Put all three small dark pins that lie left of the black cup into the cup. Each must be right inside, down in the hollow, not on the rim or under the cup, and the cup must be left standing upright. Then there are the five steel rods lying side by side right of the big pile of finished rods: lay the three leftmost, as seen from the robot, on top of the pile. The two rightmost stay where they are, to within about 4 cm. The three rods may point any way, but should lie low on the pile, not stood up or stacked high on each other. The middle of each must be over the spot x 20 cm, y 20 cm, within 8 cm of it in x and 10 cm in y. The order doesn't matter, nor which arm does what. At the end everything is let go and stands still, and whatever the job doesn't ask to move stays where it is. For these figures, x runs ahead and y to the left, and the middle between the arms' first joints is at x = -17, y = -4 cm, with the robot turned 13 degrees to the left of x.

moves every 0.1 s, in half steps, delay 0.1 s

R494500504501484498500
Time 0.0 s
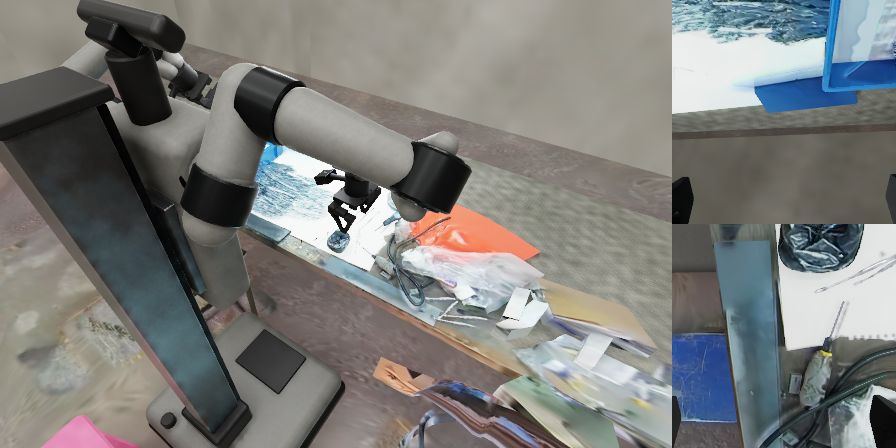C543 R510653414498600498558502581089e526565341 L420604473532582548419498558089e337598424

R489500508500470496500
R481500511500464496500
R483496520504464493500
R486498513502476496500e495478518
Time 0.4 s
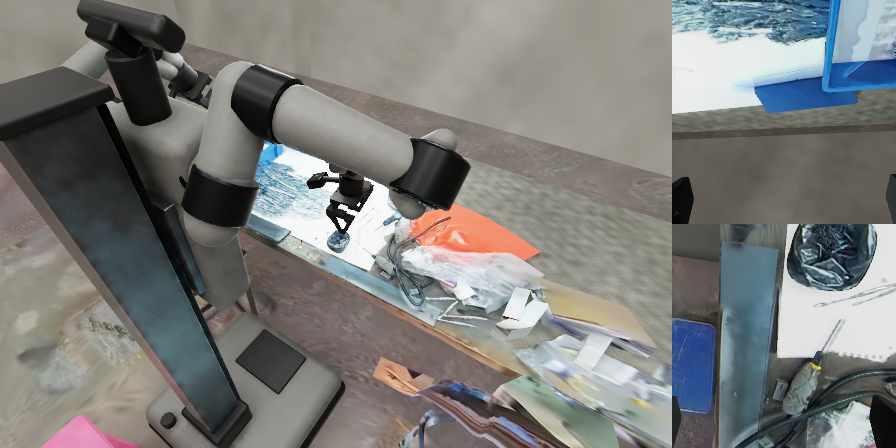C543 R507654416501600499541500591089e525564342 L420604473532582548419498558089e337598424

R486500511499480497500e495476522
R486494520503476495500
R482492522504474493500
R479498514500474496500
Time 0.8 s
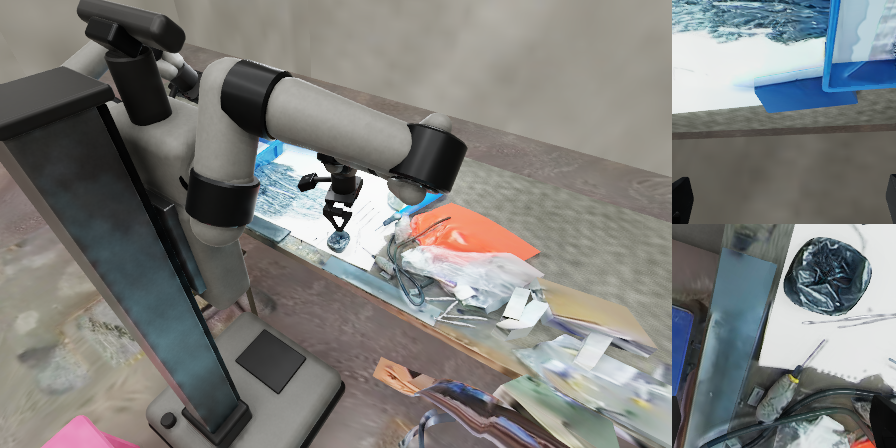C543 R503654418504600500525499597089e525561345 L420604473532582548419498558089e337598424

R477500515500472496500
R481500515502474496500e495484522
R481500515500474496500e494482524
R483496520503474495500
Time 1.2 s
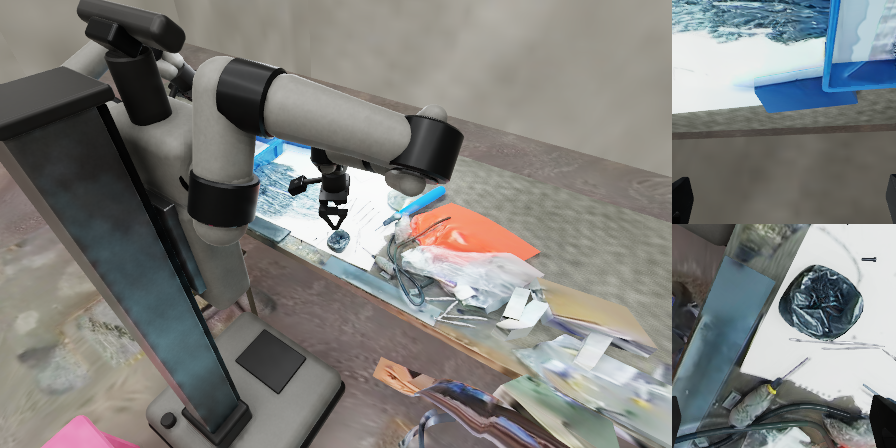C543 R499655420506600501507499600089e525560349 L420604473532582548419498558089e337598424

R479496519502476496500
R480500512499476497500
R479502514500472496500
R481500515500474496500e494486524
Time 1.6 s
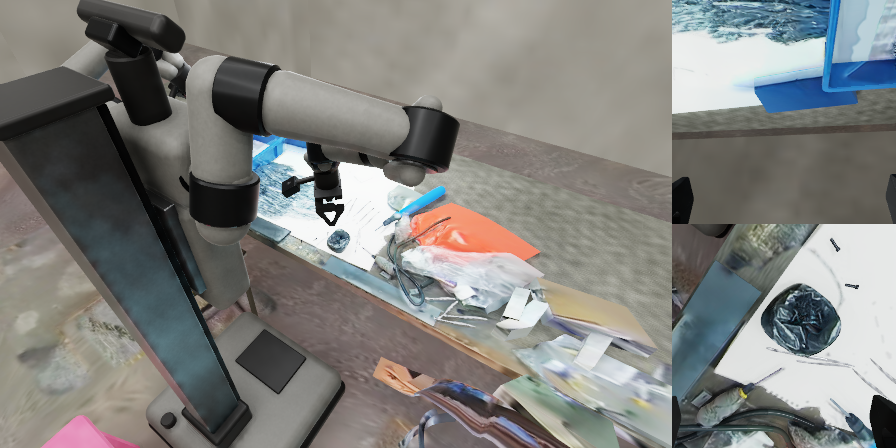C543 R495654424508600504490497599089e524559353 L420604473532582548419498558089e337598424

R480500512500476496500e493484526
R483496516503476495500
R477496518502474496500
R490500511501484498500
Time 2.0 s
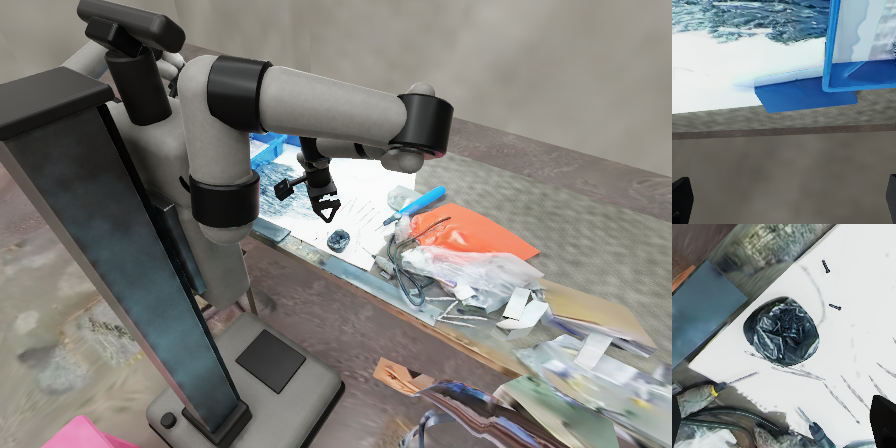C543 R490654426511599506472498596089e523557357 L420604473532582548419498558089e337598424

R493500510499486497500
R491500509500484496500
R486500511500482496500
R487500507499484497500
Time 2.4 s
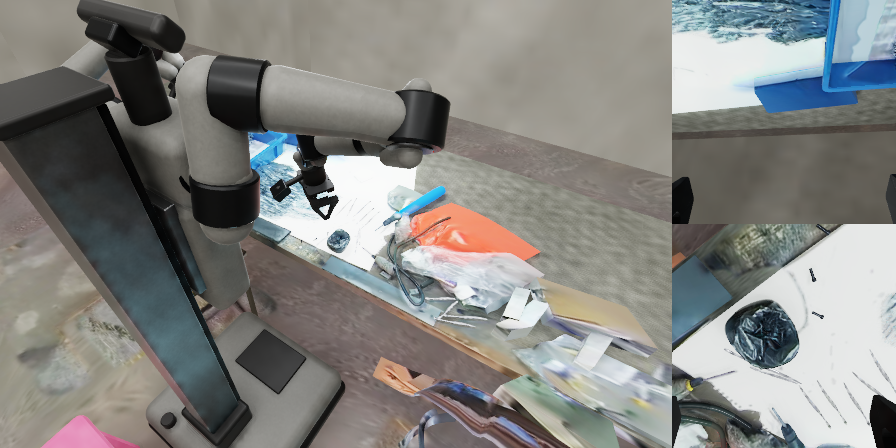C543 R488654429512599508462498592089e523557360 L420604473532582548419498558089e337598424

R493500505501488498500
R493500505501488498500
R493500505499488497500e493488514
R492500507499488497500e494488517
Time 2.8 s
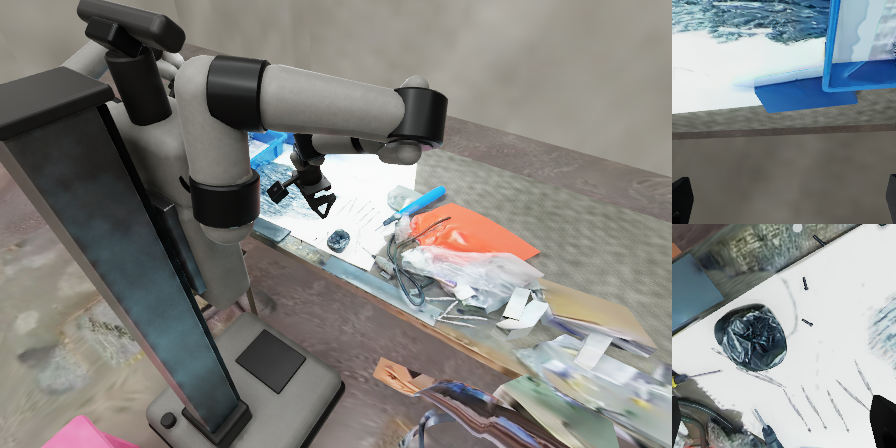C543 R486654430513599508453498588089e523557362 L420604473532582548419498558089e337598424

R493498510501490498500
R490500506500490500500
R493500505501490498500
R492500507501490498500
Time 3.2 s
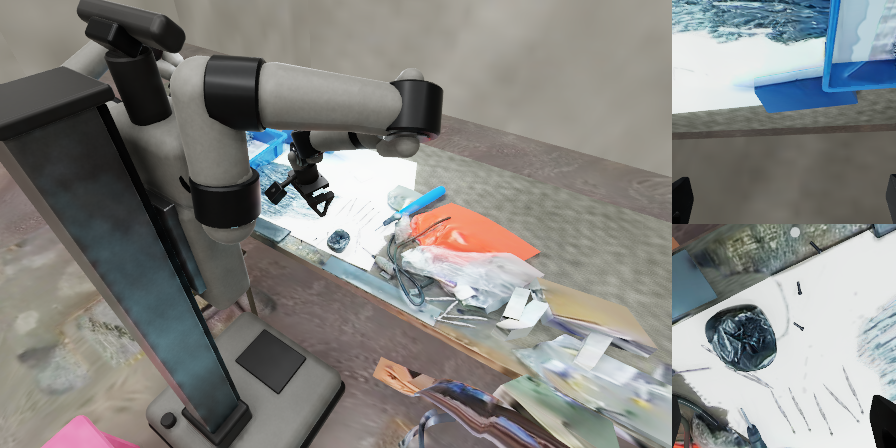C543 R484654431513599509447499585089e522556364 L420604473532582548419498558089e337598424

R495500506501492498500
R495500504501490498500
R495500506501486498500
R493500505501484498500
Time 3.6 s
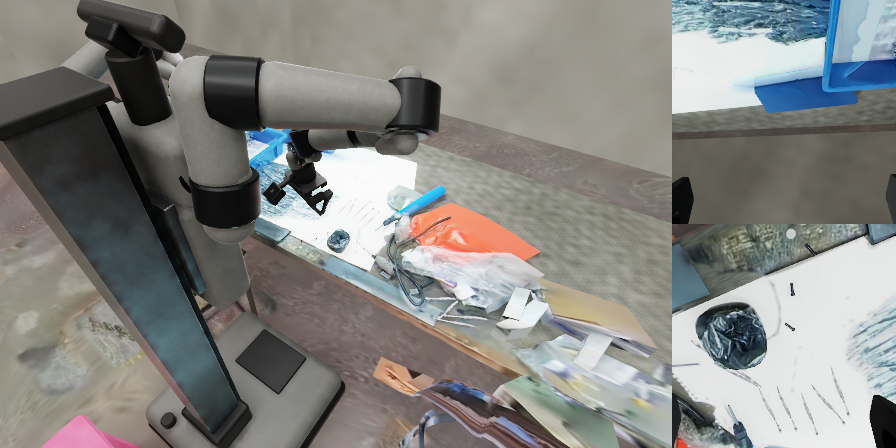C543 R483654432513599510442500581089e522555366 L420604473532582548419498558089e337598424

R492500507501484498500
R495500506501484498500
R498500504501490498500
hold
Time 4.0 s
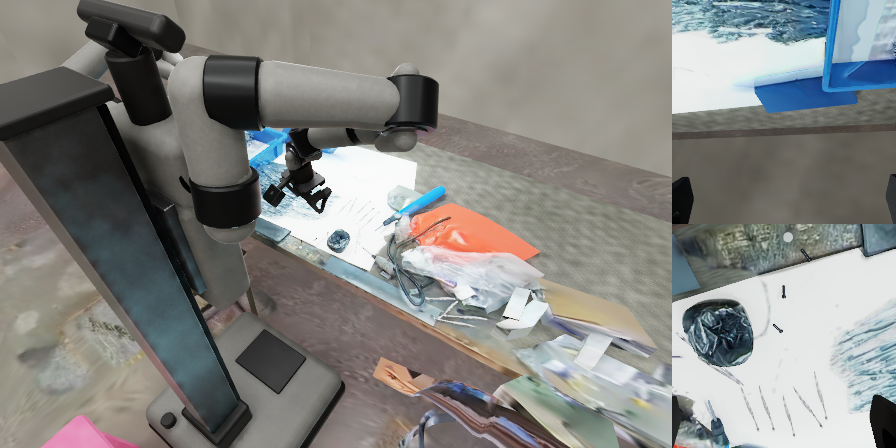C543 R481654433513598512434500575089e521555367 L420604473532582548419498558089e337598424

hold
hold
R501512503498500504460
R501524503495500506460
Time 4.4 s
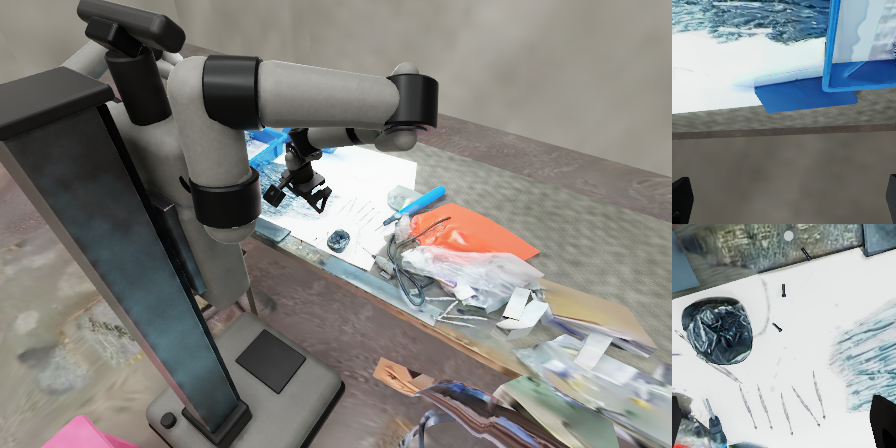C543 R482654433514598512433500574083e521555367 L420604473532582548419498558089e337598424

R503528504495500506460
R496528503495500506470
R495526504496500507486
R495528504496500507500
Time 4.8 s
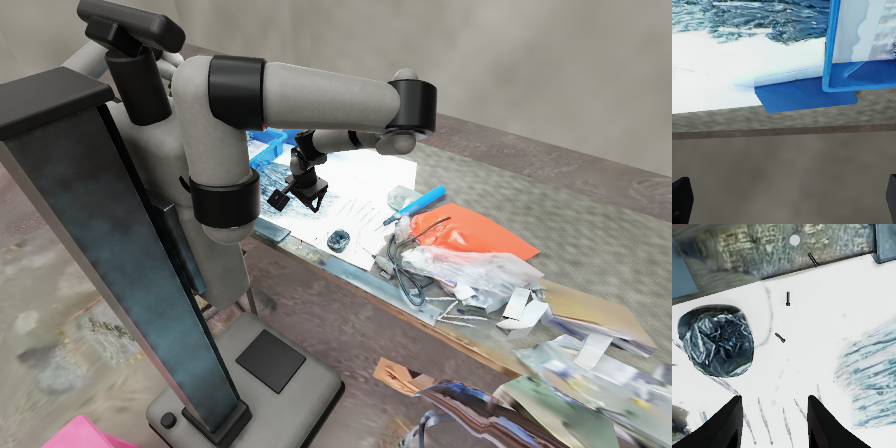C543 R483660434512599509432501574028e522558369 L420604473532582548419498558089e337598424

R498530504496500507500
R497530505497500505500
R498518504
R496518503498500504500
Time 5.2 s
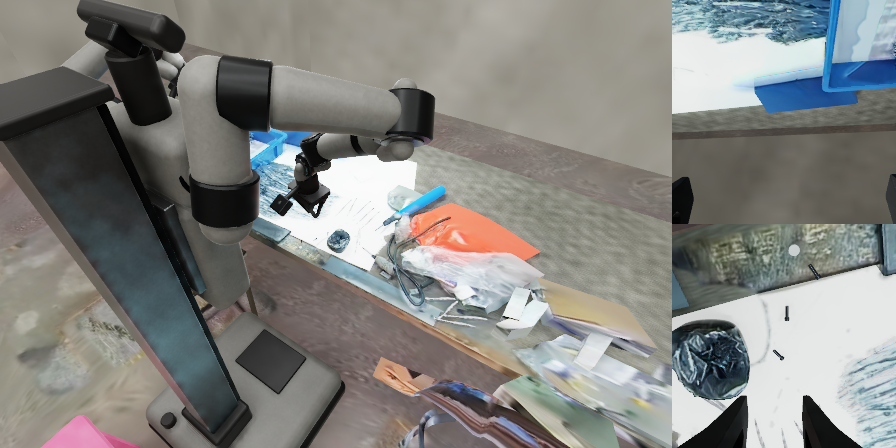C543 R483665434508599507432501574025e522562372 L420604473532582548419498558089e337598424

R498522504497500505500
R500530504495500504500
R497528505497500505500
R495526506
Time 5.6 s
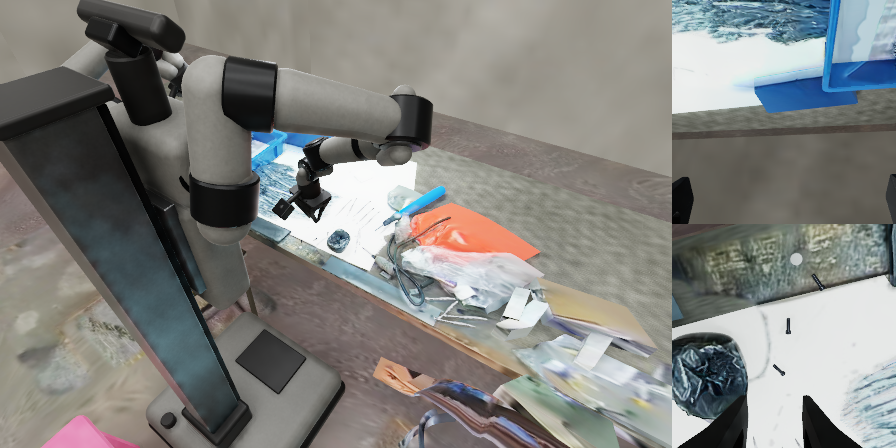C543 R483670434506600505432501573025e522565373 L420604473532582548419498558089e337598424

R495524504497500505500
R498520504
R499518506
R497516505498500504500
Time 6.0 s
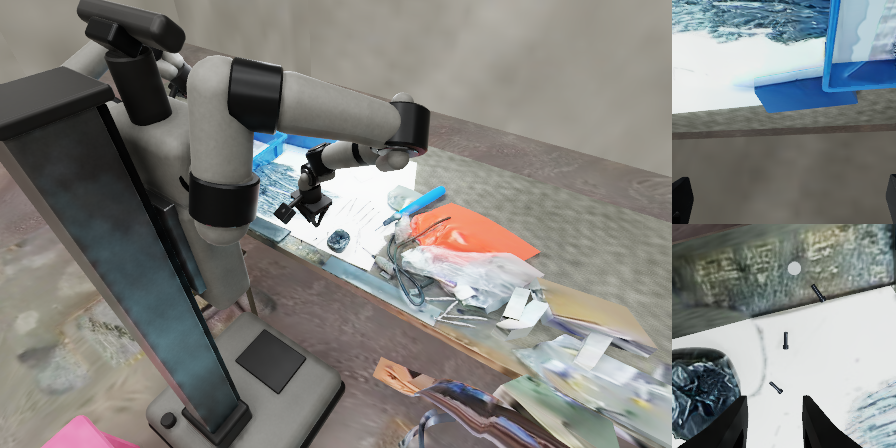C543 R483675435504600503432501573025e522569375 L420604473532582548419498558089e337598424

R498516504
R498514504498500504500
R498514504
R499512506498502504500
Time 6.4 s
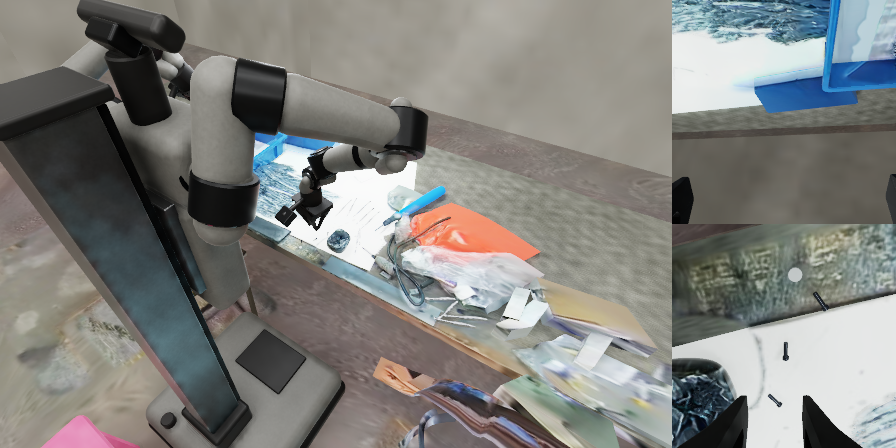C543 R483678435503600501432501573025e522571376 L420604473532582548419498558089e337598424

R497510505
R497508505498500504500
R496508503
R500508504
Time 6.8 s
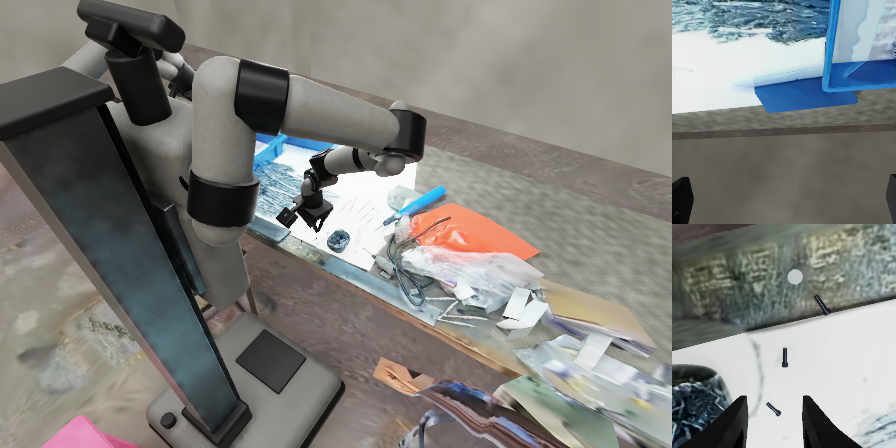C543 R484680435502600500431501573025e522573377 L420604473532582548419498558089e337598424

R496506503
R496506503
R496508503
R499510502
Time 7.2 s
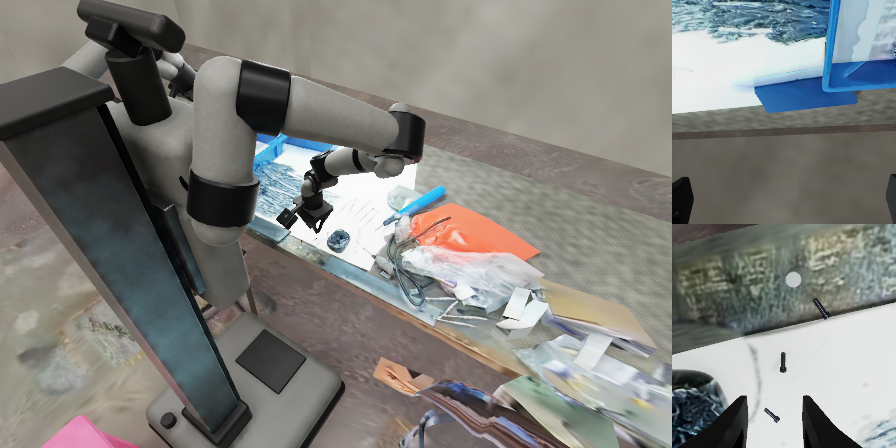C543 R483681435501600500432501573025e522574378 L420604473532582548419498558089e337598424

R499510502
R499510502
R499512502
R499508502
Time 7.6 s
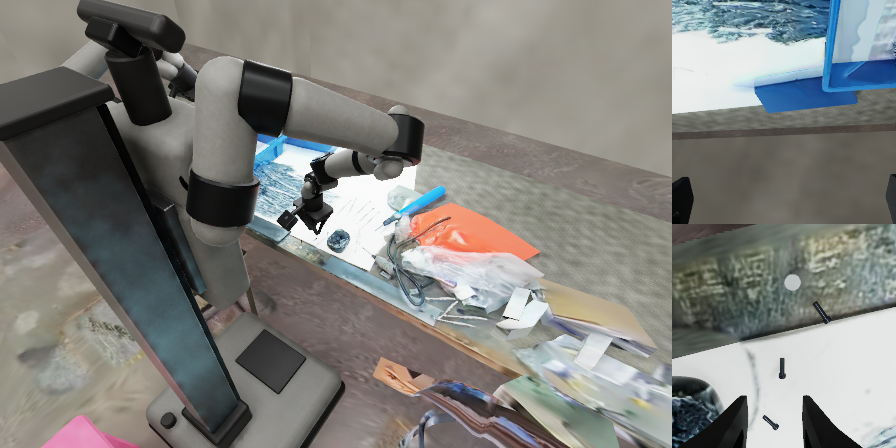C543 R483683436501600500432501573025e522575378 L420604473532582548419498558089e337598424

R499504502
hold
hold
hold
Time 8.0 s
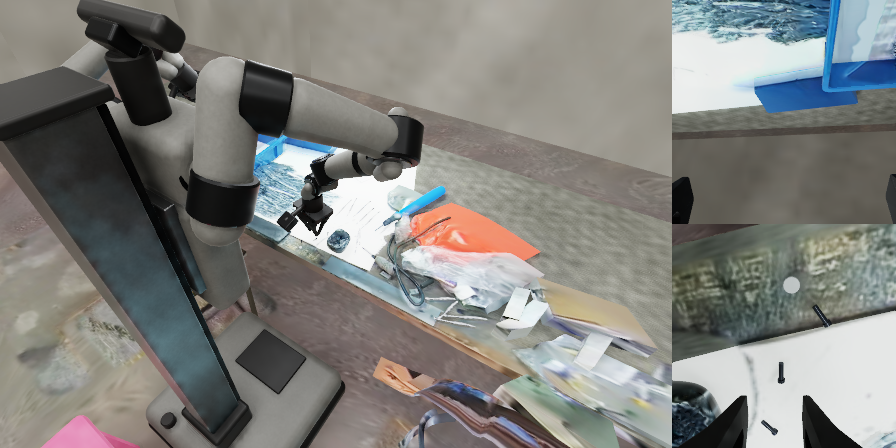C543 R483684435501600500432501573025e522576378 L420604473532582548419498558089e337598424

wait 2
R501506503
R501514503499502502500
R500520504
R498516504
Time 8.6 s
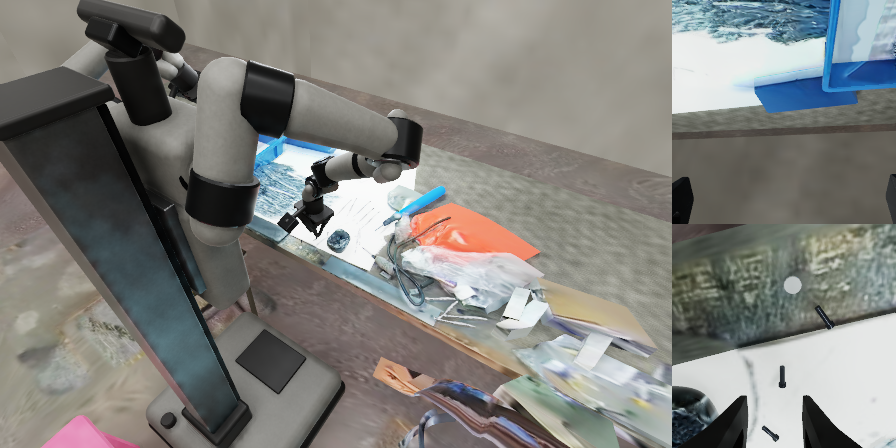C543 R484686436501600500432501574025e521577379 L420604473532582548419498558089e337598424

R496516503
R496516503
R498516504
R498516504
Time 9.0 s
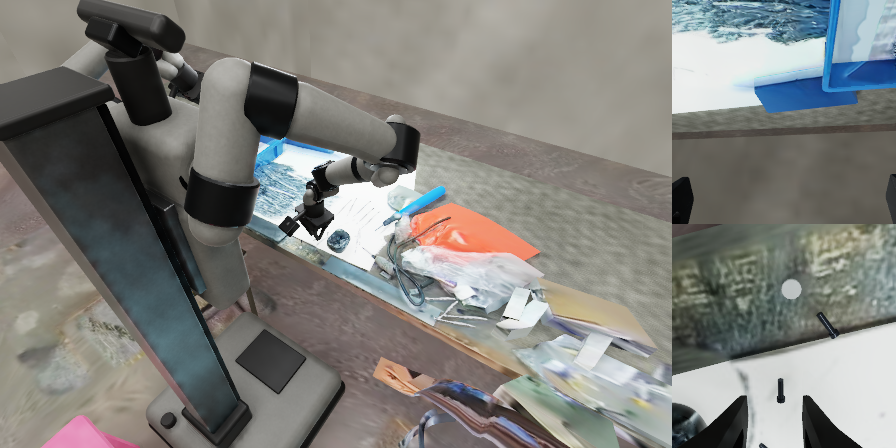C543 R484690436501600500433501574025e521580380 L420604473532582548419498558089e337598424

R496516503
R496516503
R496514503
R497512501e499512502
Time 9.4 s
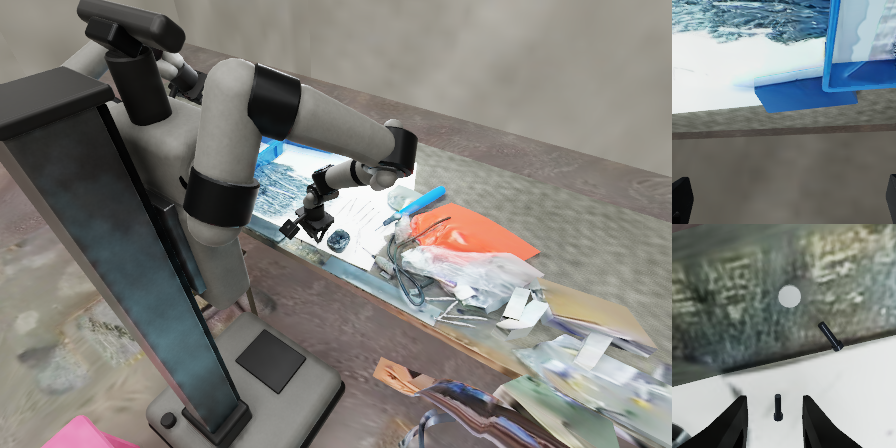C543 R484692436500600500433501574026e520582381 L420604473532582548419498558089e337598424

R498514504
R497512501
R498516499
R498514499
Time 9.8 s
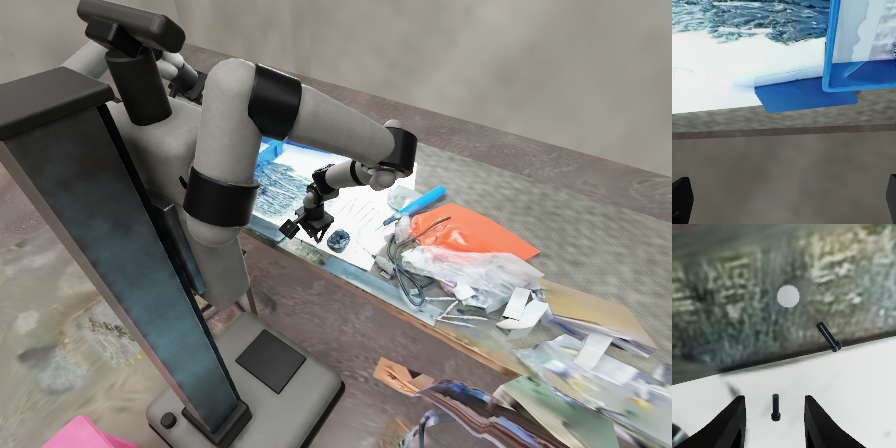C543 R484692437500600499432501573027e520582381 L420604473532582548419498558089e337598424

R498508499502502501495
R498502499502502501495
R497502501502502501495
R496496503502502501490
R498496499502502501495
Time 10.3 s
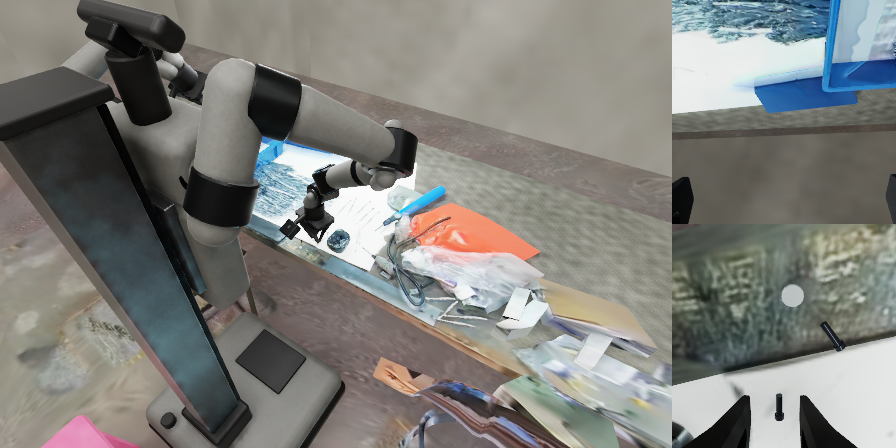C543 R484692436501600499432501573021e520582381 L420604473532582548419498558089e337598424

R497498501502502501490
R496498500502500501492
R496498498500500500493
R496498498500500500495
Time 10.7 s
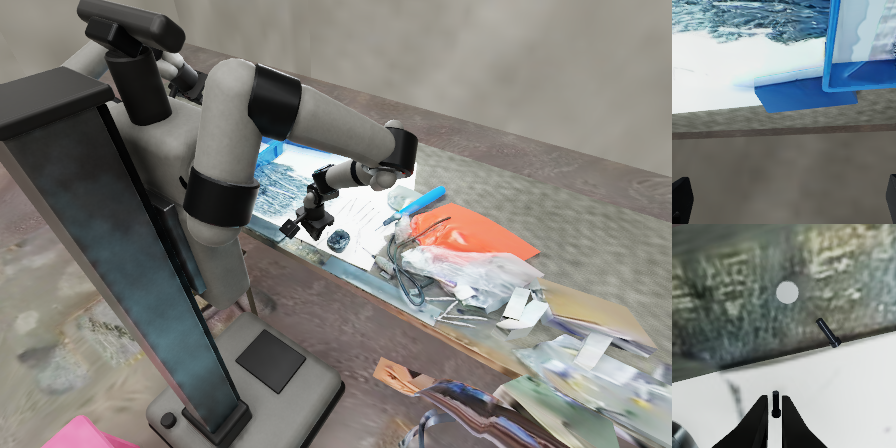C543 R484692437500600500432500574005e520582381 L420604473532582548419498558089e337598424

hold
hold
hold
hold
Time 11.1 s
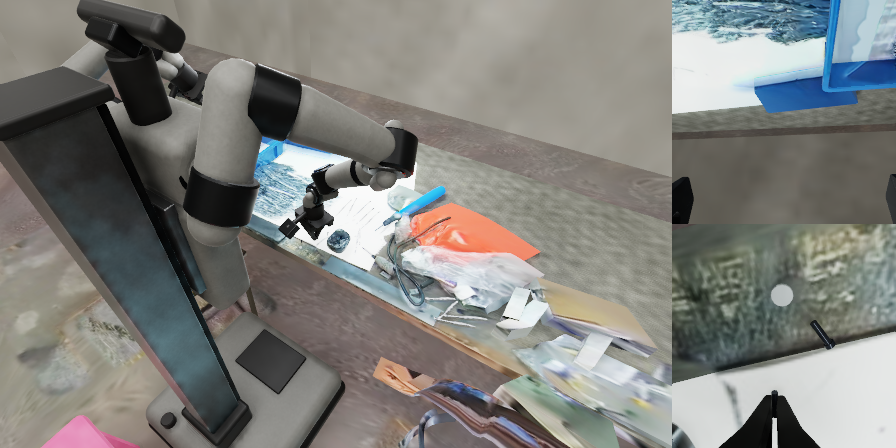C543 R483692437500600500432500574003e520582380 L420604473532582548419498558089e337598424

R500500500500500500505
R500502500
R500506500
R500510500
R500500500
R500500500
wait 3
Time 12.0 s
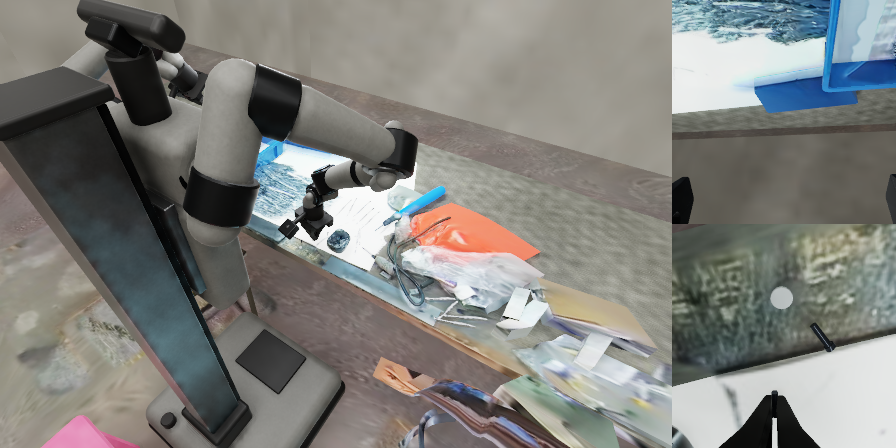C543 R483692437500600500433500574003e521582380 L420604473532582548419498558089e337598424

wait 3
R500478500
R500456500
R517438493
R545434487
R549456483
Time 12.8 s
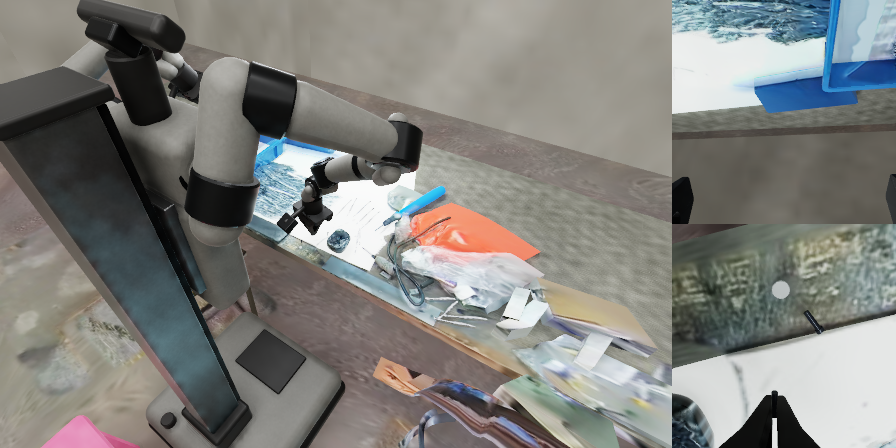C543 R484685436499600501432499573003e522577378 L420604473532582548419498558089e337598424

R539480486
R526492489
R522496489
R523496489
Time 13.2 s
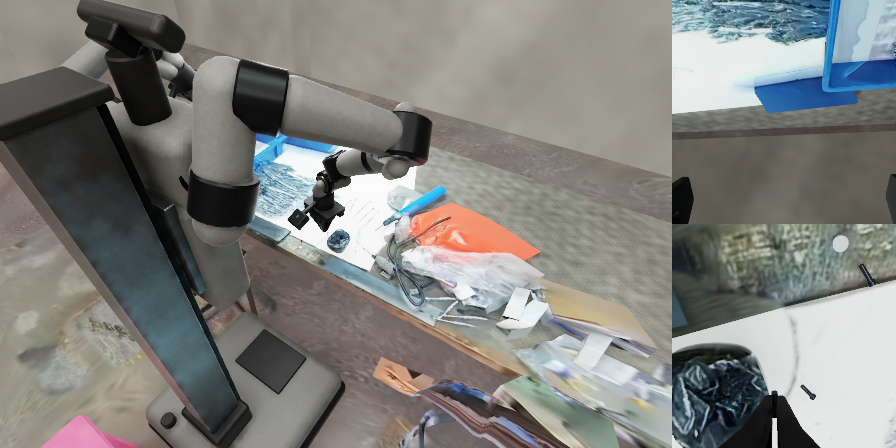C543 R491680433501600500432500574003e523571373 L420604473532582548419498558089e337598424

R523496489
R524496492
R522496493
R519498494
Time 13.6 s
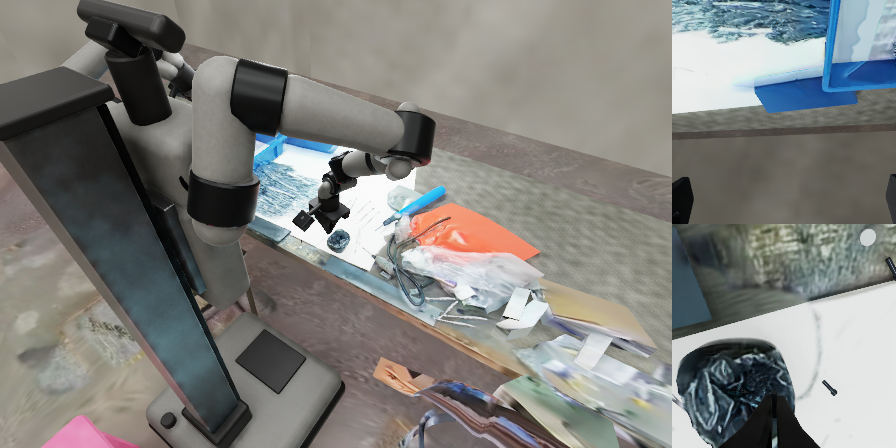C543 R494680431500600500432500574003e524570371 L420604473532582548419498558089e337598424

R533484488
R549470483
R541474490
R516488499
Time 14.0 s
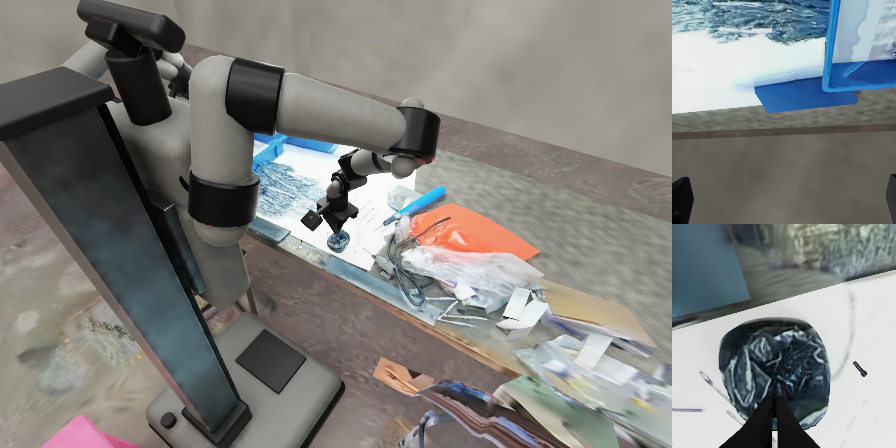C543 R501677429500600499432501574003e524567368 L420604473532582548419498558089e337598424

R498496504
R497498501
R497498501
R497498501
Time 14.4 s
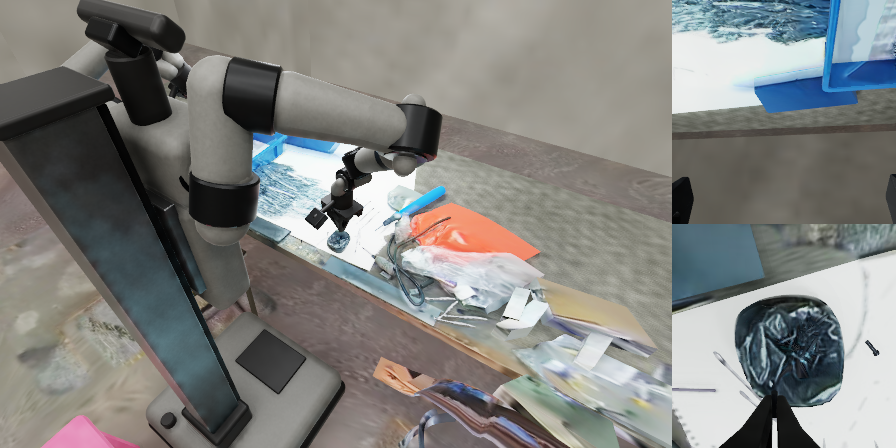C543 R503676429501600500433501574003e524565367 L420604473532582548419498558089e337598424

hold
hold
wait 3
R500512500
R498524499
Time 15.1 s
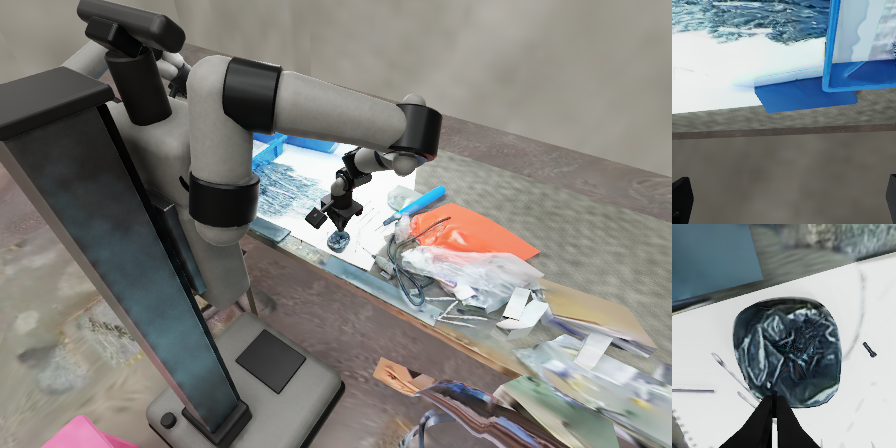C543 R503676429501600500432500574003e524566367 L420604473532582548419498558089e337598424

R496520498
R496522498
R502528501
R503534499
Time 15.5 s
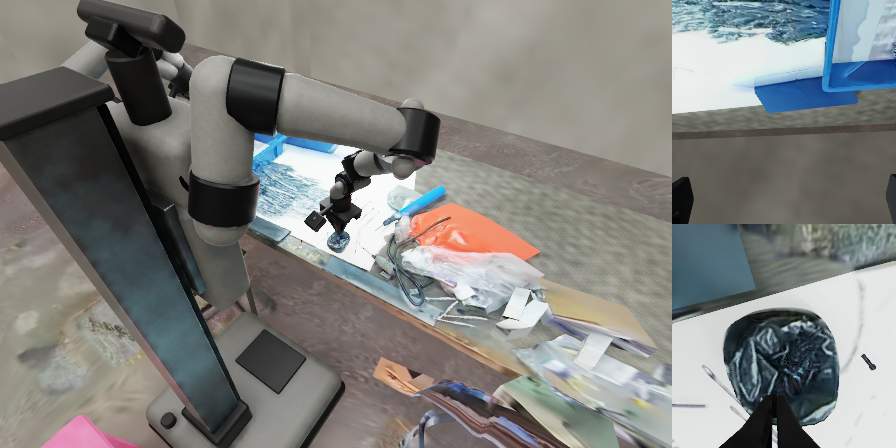C543 R502679430500600500432500574003e524568369 L420604473532582548419498558089e337598424

R499526497
R498526499
R500530500
R501522498
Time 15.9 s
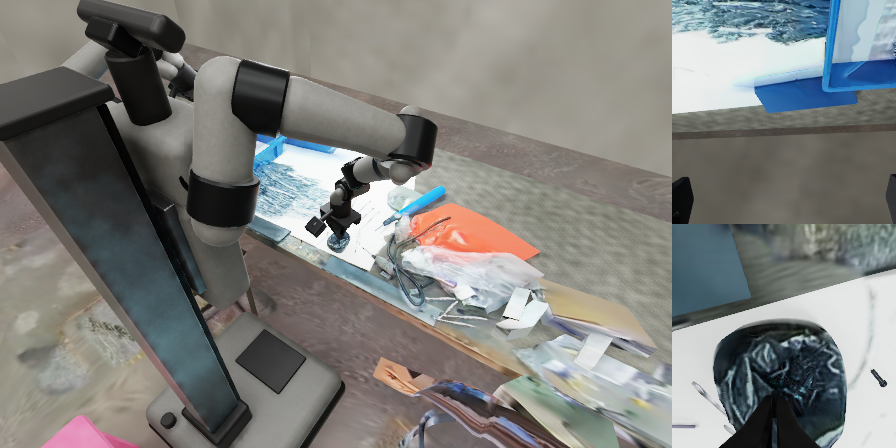C543 R502684430500600500432500574003e524571370 L420604473532582548419498558089e337598424

R499514497
R503510499
R504508500501500498514
R504506497500500500509
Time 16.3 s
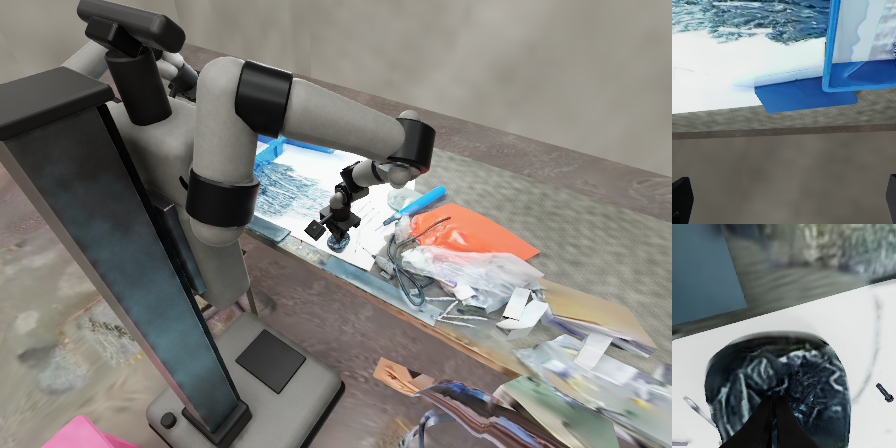C543 R501687430499600500432500574004e524573371 L420604473532582548419498558089e337598424

R501504498500500500505
R502504496
R501502498
hold
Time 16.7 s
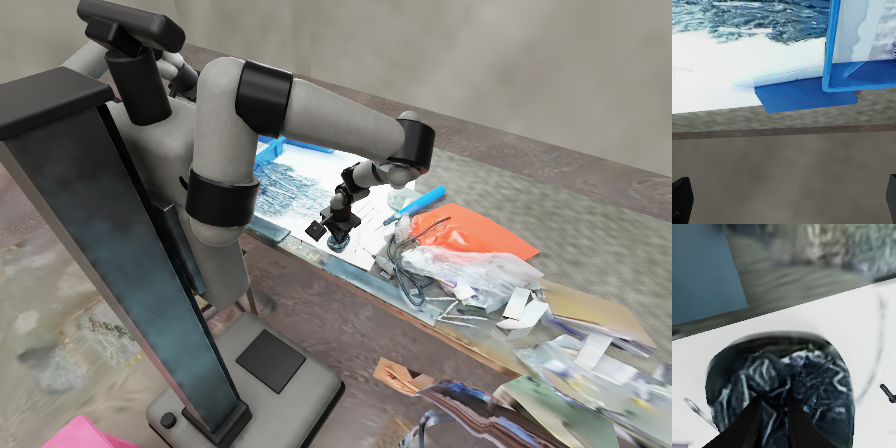C543 R502687430499600500432500574012e524573371 L420604473532582548419498558089e337598424

R501488498
R501474498
R488456501500486500500
R484444501499470497500
R478460504501472498515
R476484503499480497515
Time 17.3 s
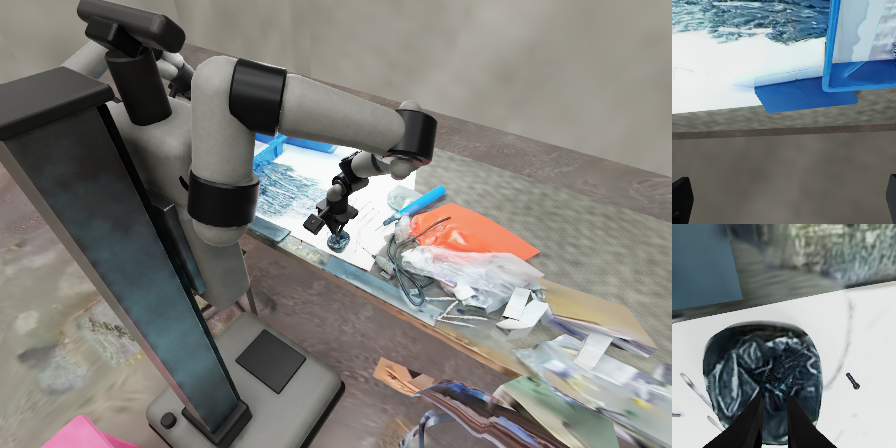C543 R499679431499600501425499566014e524569371 L420604473532582548419498558089e337598424

R470498501498484499510
R462498499497482501500
R466496501500484500500
R475498501500488500500
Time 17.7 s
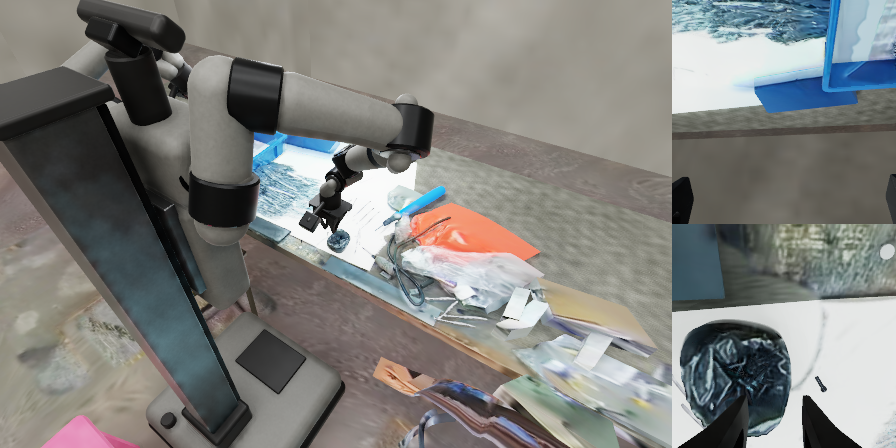C543 R494678432499600501418499557025e523568373 L420604473532582548419498558089e337598424

R474500498498488499500
R472500502498486499500
R466500501498482499500
R464500500498482499500
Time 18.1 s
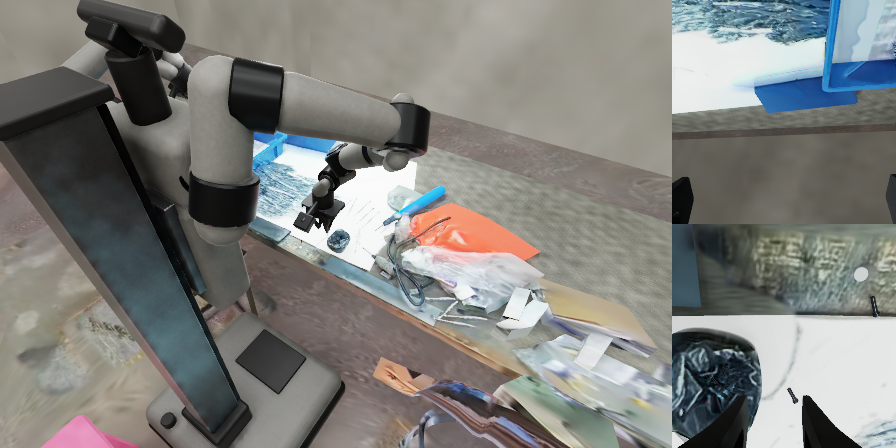C543 R489678433499600501414499551025e522569375 L420604473532582548419498558089e337598424

R465500498498484499500
R471498499499488502500
R473502500499486502500
R473506500498484499500
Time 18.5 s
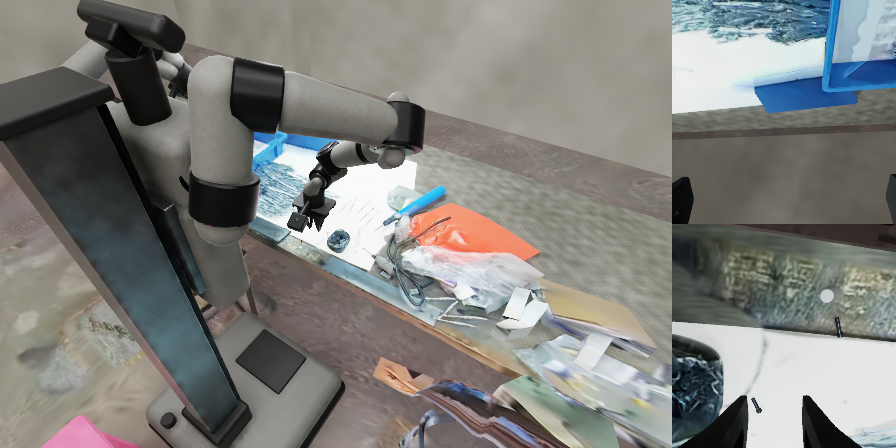C543 R484678433499600501409499542025e521570379 L420604473532582548419498558089e337598424

R470508502498484499500
R475508501498486499500
R480510499499488497500
R481508497499488497500
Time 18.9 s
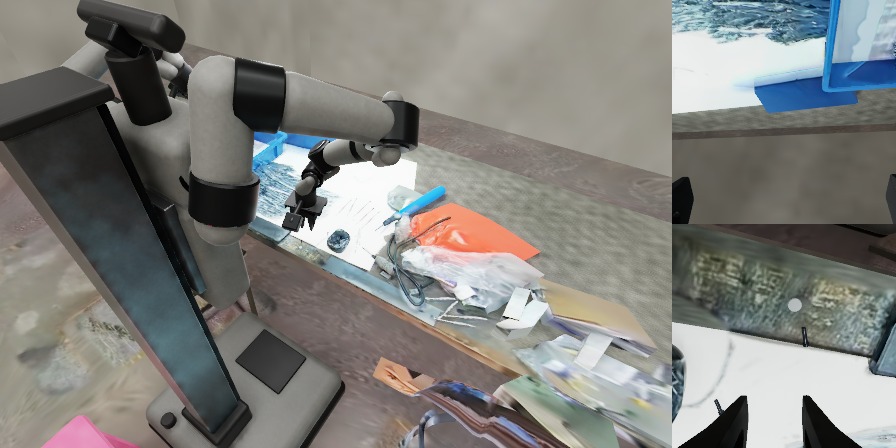C543 R478678435499600501406499533025e520571382 L420604473532582548419498558089e337598424

R488506496498492499500
R493510496498492499500
R496514498498490499500
R493516496498488499500
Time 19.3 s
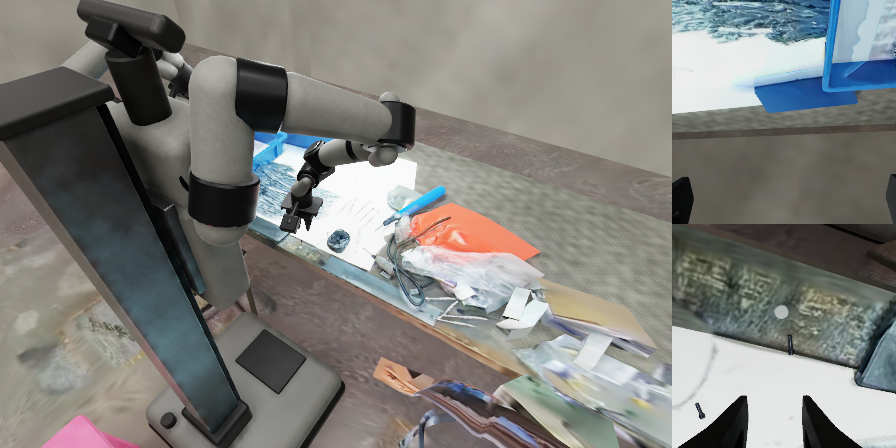C543 R476680435500600501404500528025e519572384 L420604473532582548419498558089e337598424

R490514497500490500500
R493512496500492500500
R493512496498492499500
R496512495498492499500
